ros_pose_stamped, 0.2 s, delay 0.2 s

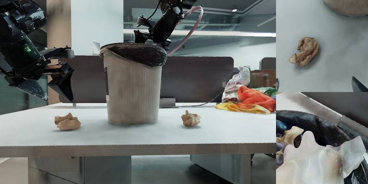R 562 -16 266, 65 55 -52, 65 -76 0, 87. L 337 210 100, 61 -23 -76, -35 -94 1, 86. Camera -33 -7 122, 100 2 -2, 2 -100 0
right_pose: {position: {x: 0.5622, y: -0.0164, z: 0.2663}, orientation: {x: -0.817, y: -0.301, z: -0.461, w: 0.169}}
right_gripper: {position: 0.0868}
left_pose: {position: {x: 0.3367, y: 0.2104, z: 0.1000}, orientation: {x: 0.923, y: -0.163, z: 0.343, w: 0.064}}
left_gripper: {position: 0.0864}

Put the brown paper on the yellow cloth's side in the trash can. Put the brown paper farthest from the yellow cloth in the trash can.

right_pose: {position: {x: 0.5605, y: -0.0116, z: 0.2613}, orientation: {x: -0.816, y: -0.308, z: -0.453, w: 0.181}}
right_gripper: {position: 0.0878}
left_pose: {position: {x: 0.3365, y: 0.2128, z: 0.0965}, orientation: {x: 0.924, y: -0.162, z: 0.342, w: 0.062}}
left_gripper: {position: 0.0878}
